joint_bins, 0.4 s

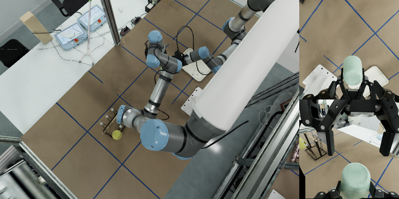R joints 14 -59 112 -57 68 30, 394 32 271, 57 54 -62, 69 -72 1, 69. L joints -44 -145 -108 -58 -134 -104, 408 44 355, -19 -18 -97, 69 -72 -1, 88. Camera 102 594 1463, 18 -23 -96, -78 -63 0

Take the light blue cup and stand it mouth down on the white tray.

128 128 128 128 128 128 84 127 127 128 130 128 129 254
